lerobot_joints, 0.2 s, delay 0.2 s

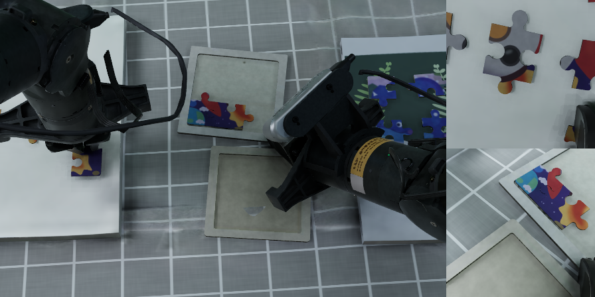R joints 37 113 -37 -17 -31 9, 319 -28 16, 54 55 -64, 71 -70 -1, 0. L joints -25 100 -60 4 47 -40, 311 171 39, 12 3 -99, 23 -97 0, 7. Camera -25 19 711, 43 2 -90, 1 -100 -2
{"right_j1.pos": 36.6, "right_j2.pos": 112.7, "right_j3.pos": -36.6, "right_j4.pos": -17.2, "right_j5.pos": -30.7, "right_j6.pos": 9.0, "right_grip.pos": 0, "left_j1.pos": -24.9, "left_j2.pos": 99.6, "left_j3.pos": -60.4, "left_j4.pos": 4.1, "left_j5.pos": 46.8, "left_j6.pos": -40.4, "left_grip.pos": 8}

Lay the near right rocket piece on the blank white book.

{"right_j1.pos": 36.6, "right_j2.pos": 112.7, "right_j3.pos": -36.6, "right_j4.pos": -17.2, "right_j5.pos": -30.7, "right_j6.pos": 9.0, "right_grip.pos": 0, "left_j1.pos": -24.7, "left_j2.pos": 99.7, "left_j3.pos": -60.4, "left_j4.pos": 4.2, "left_j5.pos": 46.9, "left_j6.pos": -40.4, "left_grip.pos": 5}
